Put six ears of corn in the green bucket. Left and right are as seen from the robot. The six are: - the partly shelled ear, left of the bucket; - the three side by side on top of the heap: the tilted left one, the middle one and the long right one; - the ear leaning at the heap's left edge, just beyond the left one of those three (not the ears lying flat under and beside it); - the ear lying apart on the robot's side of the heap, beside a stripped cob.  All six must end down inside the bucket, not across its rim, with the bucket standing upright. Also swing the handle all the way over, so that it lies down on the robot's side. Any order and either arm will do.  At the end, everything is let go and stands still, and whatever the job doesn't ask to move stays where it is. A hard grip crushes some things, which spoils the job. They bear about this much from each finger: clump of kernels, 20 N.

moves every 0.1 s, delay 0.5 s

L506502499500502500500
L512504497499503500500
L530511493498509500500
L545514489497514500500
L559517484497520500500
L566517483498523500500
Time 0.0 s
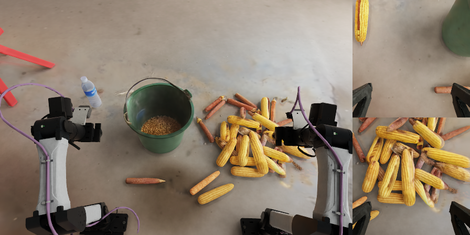C556 R607679343500587550600501499090 L416681348503589545600498498090

L568519482498525500500
L568520483499525500500
L569520483499525501500
L571521483499525501500
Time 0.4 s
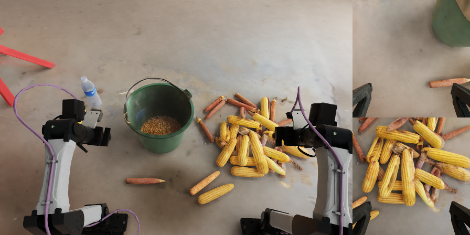C556 R607679343500587550600501499090 L427686345508591540599498485090

L572523483498524502493
L573527484497522503493
L573529484497519504489
L573529483498518505493
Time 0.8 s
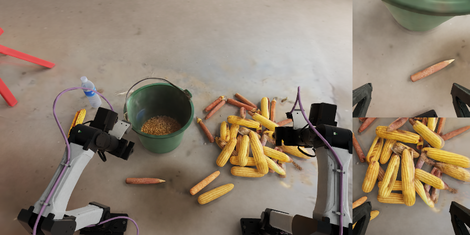C556 R607679343500587550600501499090 L451693337520593530589496454090

L574527485499515504490
L576523487500513503493
L577522489502510501489
L578523487502509501493
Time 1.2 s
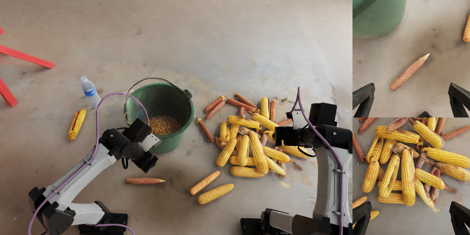C556 R607679343500587550600501499090 L475701329524595518570496429082

L577525486502507500495
L577526486503506499500
L575526486503504497500
L572526486504503496500
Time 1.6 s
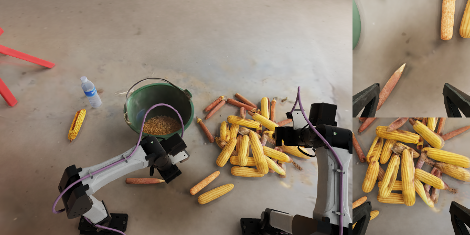C556 R607679343500587550600501499090 L498713321518598508554497416070

L563522488503502496500
L554519490503501496500
L538513493503500496500
L525508496502500497500
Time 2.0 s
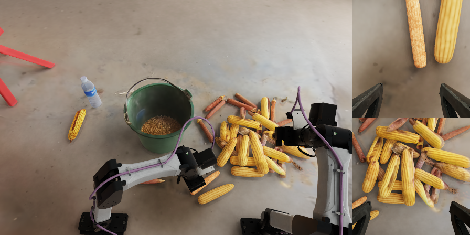C556 R607679343500587550600501499090 L522724314517598507544499410064

L513503499
L509500502
L506500502
L505501501
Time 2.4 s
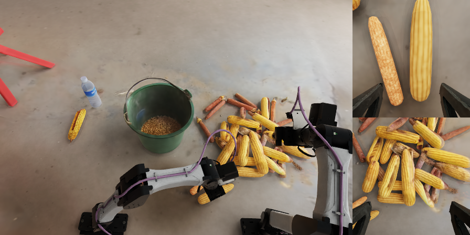C556 R607679343500587550600501499090 L540732309520598507539499408064

L505501501
L505501501
L503501501
hold
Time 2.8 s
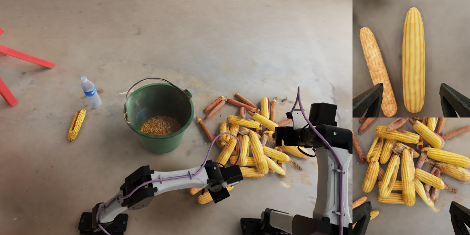C556 R607679343500587550600501499090 L545734308522597508539499408064

hold
hold
hold
hold
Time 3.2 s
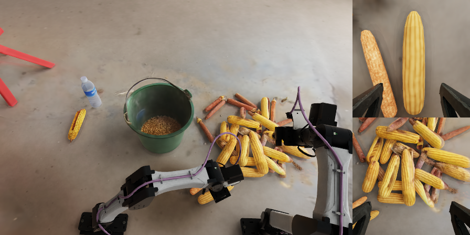C556 R607679343500587550600501499090 L546733308523597508539499408064

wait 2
L503506501
L505512501
L510526502
L513536503
L514539504
L513539504
L511530504
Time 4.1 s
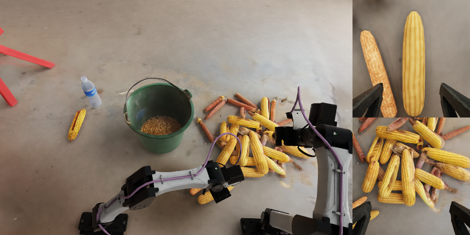C556 R607679343500587550600501499090 L546734308522597509539500408064

L509523504
L505513503501501499495
L502507502501501499495
L500503501501501499494
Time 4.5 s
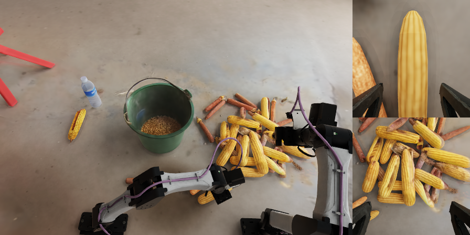C556 R607679343500587550600501499090 L550745309521597509539500408064

L499502501500500500494
L497503500500500501494
L496503500500501501494
L496503500500501501494
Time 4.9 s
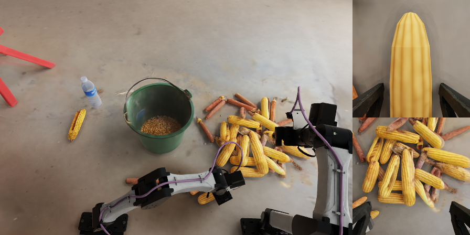C556 R607679343500587550600501499090 L552752309522597509539500408061

L496503500500500501494
L497502499499500501494
L497502499499500501494
L496502499499500501494
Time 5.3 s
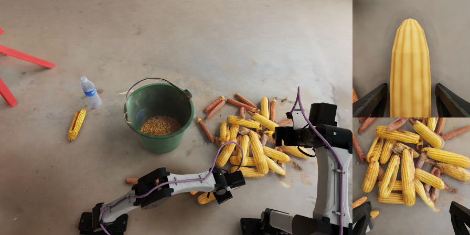C556 R607679343500587550600501499090 L553752310523597510539500408053

L496502499499500501494
L496502499499500502494
L496502498499500502494
L496502499499500502494
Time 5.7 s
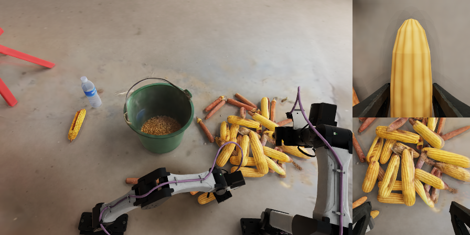C556 R607679343500587550600501499090 L553752310523597510540500408045

L496502499499500502495
L497502499499500502495
L494495498499499503507
L492489498499497503500
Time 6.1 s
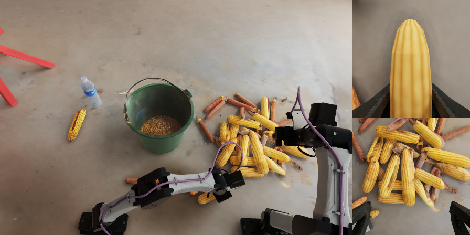C556 R607679343500587550600501499090 L553752310524597510539500408038

L488472502498493502500
L484457505498489502500
L479434515498483499500
L480411526499479493500
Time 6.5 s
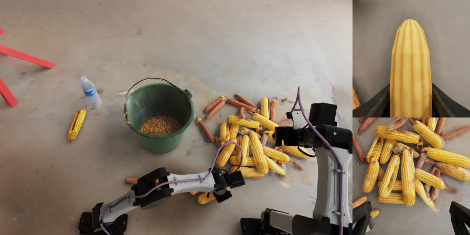C556 R607679343500587550600501499090 L553752310524597510539500408038

L483391540502474485500
L483381548504472480500
L479384548504471479500
L475393546504471480500
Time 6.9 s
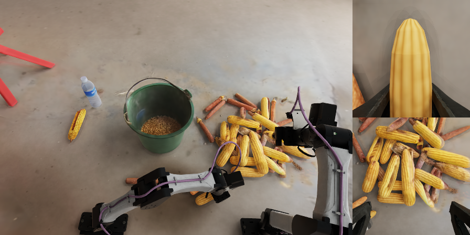C556 R607679343500587550600501499090 L548752309516598509543501410038

L471402545505471480500
L468405546505470479500
L465405548506469477500
L463403551508468475500
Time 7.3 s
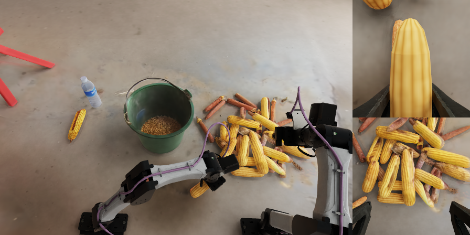C556 R607679343500587550600501499090 L540730319518598511563497422038

L459406554509467474500
L456410555509466474500
L452420560509464476500
L449429563509463477500
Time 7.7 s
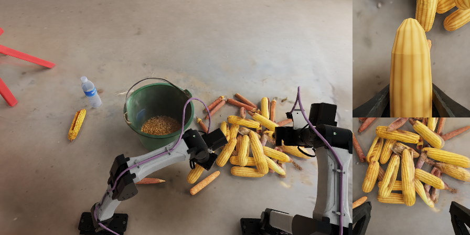C556 R607679343500587550600501499090 L531707333525595518581489443038

L444442565508462479500
L442451566507461480500
L442464566507462482500
L444476566506463485500
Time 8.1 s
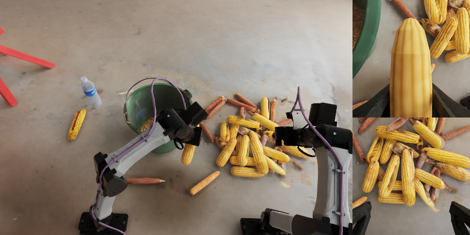C556 R607679343500587550600501499090 L518688350533589531593476472038

L456496557504469490500
L466506550502474493500
L481505534503482495500
L490498524505488496500
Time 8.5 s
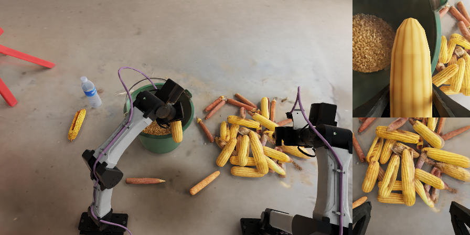C556 R607679343500587550600501499090 L502680367530585542594465503038

L496486517508493496500
L498481514509495495500
L499481514509496496500
L499481514509496496500
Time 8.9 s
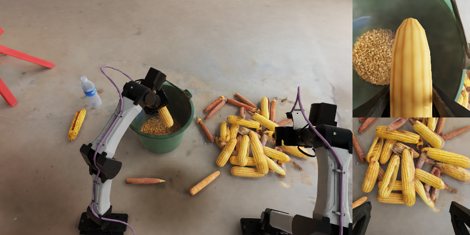C556 R607679343500587550600501499090 L484683385518586547584462538038

L499479514510496496500
L499479514510497496500
L499480513509497496500
L499482510507498497500
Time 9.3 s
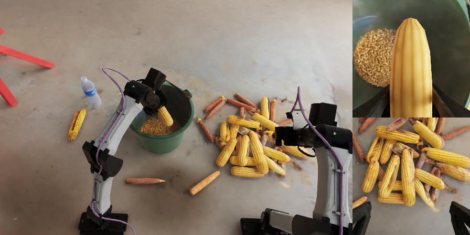C556 R607679343500587550600501499090 L482686387515588546583463543038

L500485505505499497500
L501489502504500498500
L501496500
L500498498
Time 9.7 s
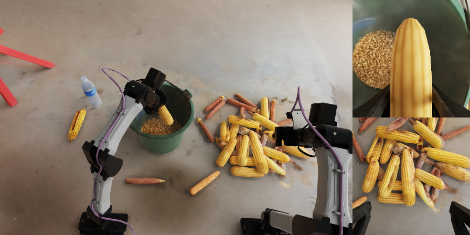C556 R607679343500587550600501499090 L482686388515586548581461543038

L499499497
L499500497
L499500497
L499499497
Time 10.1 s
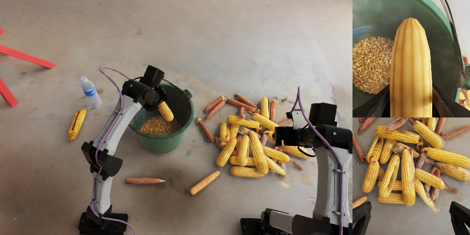C556 R607679343500587550600501499090 L482682391517583553579457542038

L500496498
L500496498
L500497499
hold
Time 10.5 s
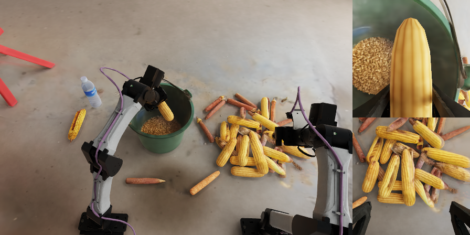C556 R607679343500587550600501499090 L482682391517583553579457543038

hold
hold
hold
hold
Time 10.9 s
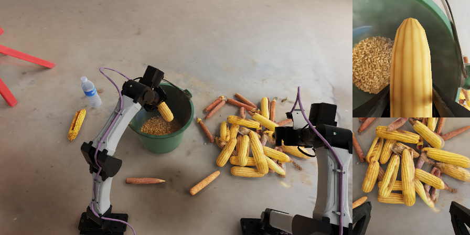C556 R607679343500587550600501499090 L482682390517583553579457543038

hold
L496507504498497500500
L492512508497494501500
L487534508492491504500
L483556507487488508500
L484583502480487513500
L486601497476487516500
L488609494475488517500
L488608490476489518500
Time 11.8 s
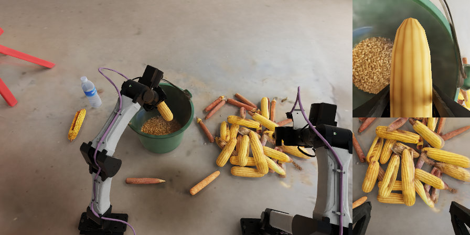C556 R607679343500587550600501499090 L481682391516583554578456544038

L491595491481491516500
L493585492486493514500
L497571493490495511500
L499561494493497509500
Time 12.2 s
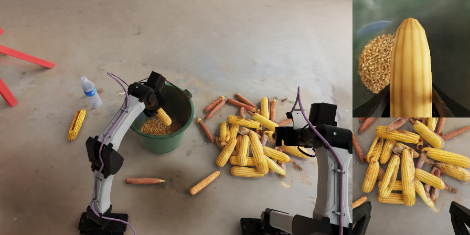C556 R607679343500587550600501499090 L477701391502591541576472558038

L499549492494498507500
L496542489493499507500
L495532488493499506500
L495526489494500506500
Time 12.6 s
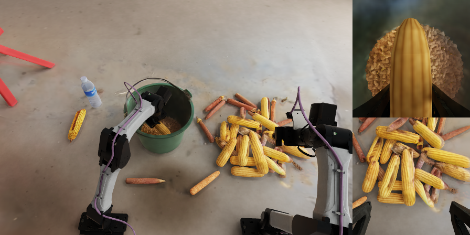C556 R607679343500587550600501499090 L473728389487596524573493568038

L495522488494500506516
L495521488493500506516
L495519488493500506511
L494519487493500506500
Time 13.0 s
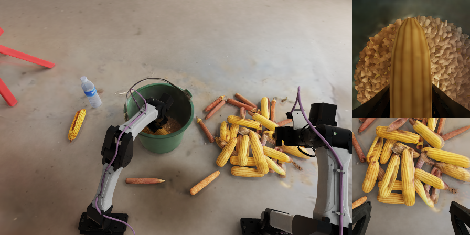C556 R607679343500587550600501499090 L474738389485596522572496569038

L495518488493500506500
L496516489494500505500
L496504488494501504500
L496489488495503503500
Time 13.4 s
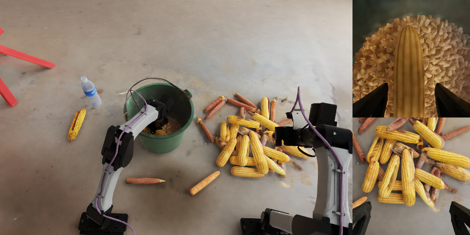C556 R607679343500587550600501499090 L474739390485596523572495569053

L503464490499508500500
L509443489502512499500
L522420489507518496500
L533399491513522493500
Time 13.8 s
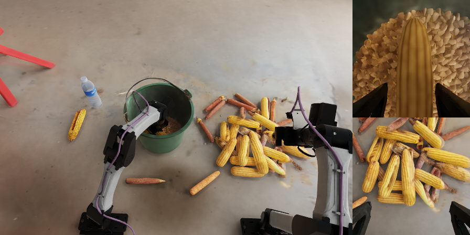C556 R607679343500587550600501499090 L474743388481596519572500569053

L541388492519525490500
L543389491521526489500
L544398487521528489500
L547405486522528490500
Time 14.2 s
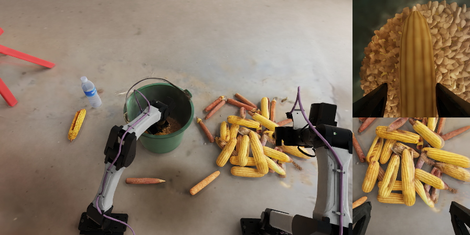C556 R607679343500587550600501499090 L474740385479596516576506565054

L555414482523530490505
L563417478523532489505
L572426473524534489507
L578432472525535488505
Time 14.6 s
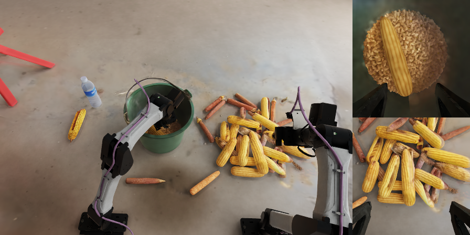C556 R607679343500587550600501499090 L487712382493594535589490545054

L578452472522533490506
L576467474520532491500
L570495479516529494507
L566520482512527497505
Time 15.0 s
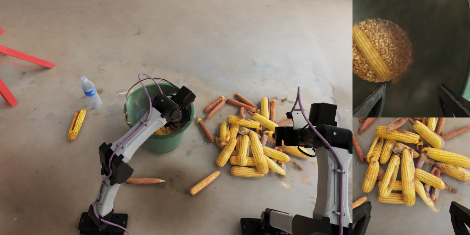C556 R607679343500587550600501499090 L505693374512587549597479514059

L560537485510525497500
L560543488510524496500
L557552489510523496500
L555554490510522495500
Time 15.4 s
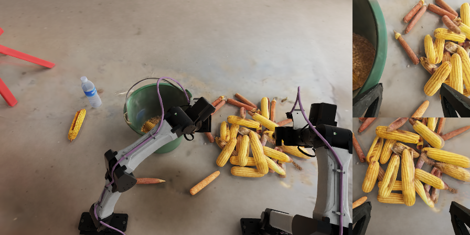C556 R607679343500587550600501499090 L529687363532578554595476478066

L546548490509519494500
L540539492508516493500
L531521495506512492500
L526508498505509491500
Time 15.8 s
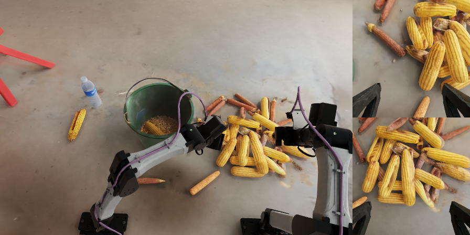C556 R607679343500587550600501499090 L541702355538578549589483458069

L521495501504506491500
L518488503504505491500
L515487502503504492500
L514488501502504493500
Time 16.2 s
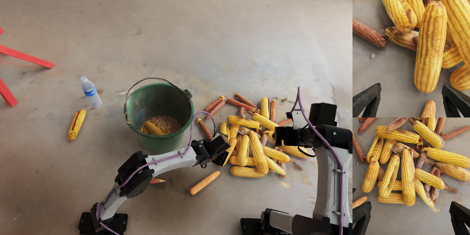C556 R607679343500587550600501499090 L550729349541580544581490442069

L512490501502504494500
L512490501502504494500
L510491501502503495500
L507493501501502496500
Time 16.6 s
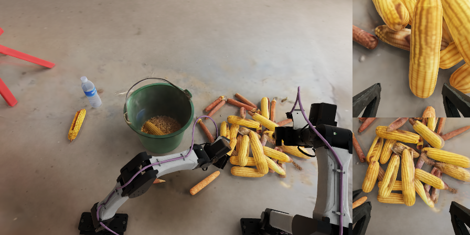C556 R607679343500587550600501499090 L553732349544578544579490439069

L504495500
L502497500
L500498500
hold
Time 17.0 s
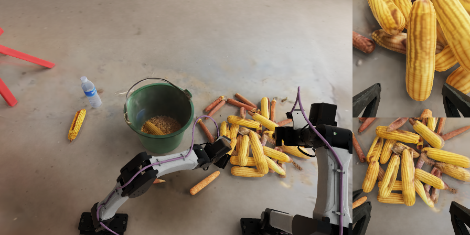C556 R607679343500587550600501499090 L554731349547576544577488437069

hold
hold
hold
hold
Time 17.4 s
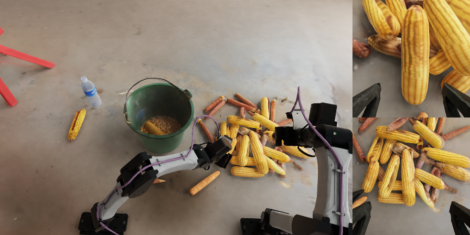C556 R607679343500587550600501499090 L556730349550575544576486436069

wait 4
L503502503
L507506505
L516515511
L523523517500501500500
L524530519
L521532518
L517524515
L513516515
L507508512500500500495
L503504510500500500495
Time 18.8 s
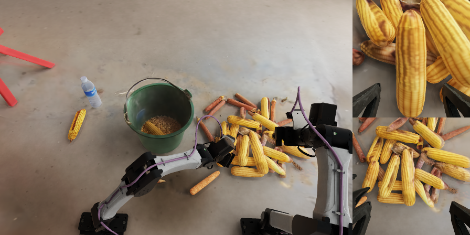C556 R607679343500587550600501499090 L561733351551574544575486436069

L500503508500499500494
L500504507500500500494
L500504507500500500494
L500504506500500500494
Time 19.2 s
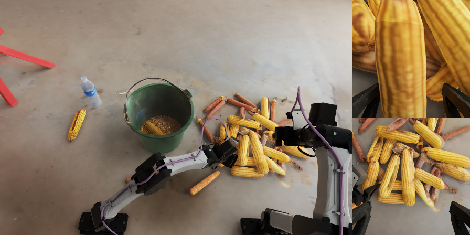C556 R607679343500587550600501499090 L567741353551575543575486435069

L501503505500500500494
L501502503500500500494
L501500502500500500494
L500500501500500500494
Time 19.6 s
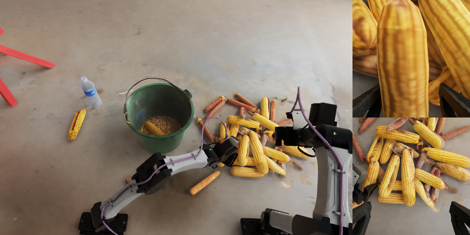C556 R607679343500587550600501499090 L567741354551575543575487435061

L500499500500500500494
L501500499500500500494
L501500499500500500494
L501500499500500500495
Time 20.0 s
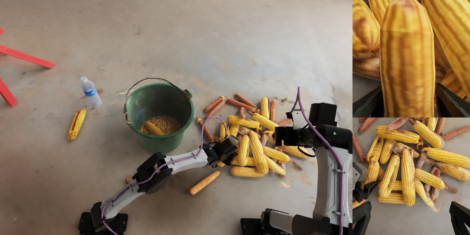C556 R607679343500587550600501499090 L567742356551575543575487435054

L500500499500500500495
L498494498498499500507
L496489497497497501500
L492473499495494500500
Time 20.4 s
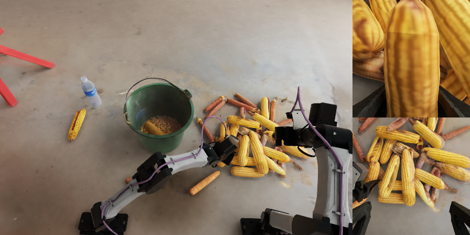C556 R607679343500587550600501499090 L567742356551575543575487435048

L491456502495491497500
L486431511496487491500
L480411518496484487500
L471392525497481482500
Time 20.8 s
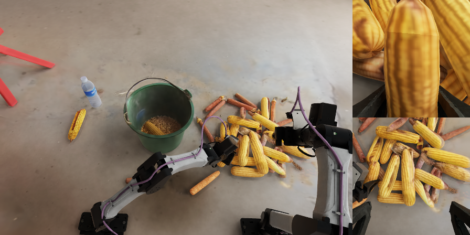C556 R607679343500587550600501499090 L567743356550576543575487435048

L467372530499480478500
L462364530501479474500
L459367527501479473500
L451381523500480475500
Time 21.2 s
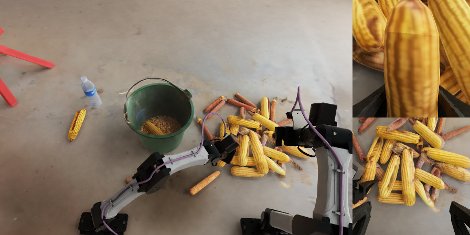C556 R607679343500587550600501499090 L565739355546579541578485440048

L446394521499480476500
L438407522497479478500
L431413523496478478500
L423424524495477480500
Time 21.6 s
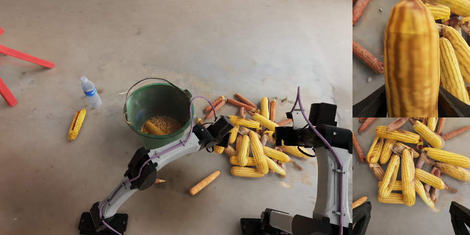C556 R607679343500587550600501499090 L555713365548575547586471458048

L418433525494476482500
L416452524492475486500
L417470524490475489500
L431488518489478493500
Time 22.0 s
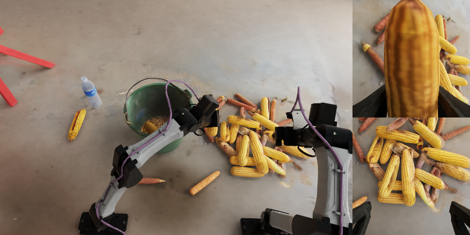C556 R607679343500587550600501499090 L540689375550568554586455478048

L444498513489482495500
L465496506494488495500
L480497504496492496500
L493496500498496497500
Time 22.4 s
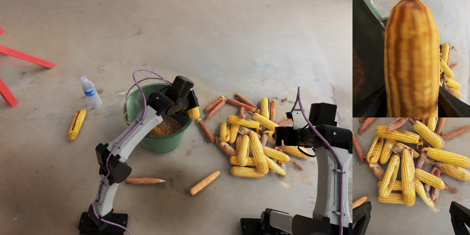C556 R607679343500587550600501499090 L515678387542568560583444506048

L497495499500498497500
L498492500501498497500
L497489501502498497500
L497489501502498498500
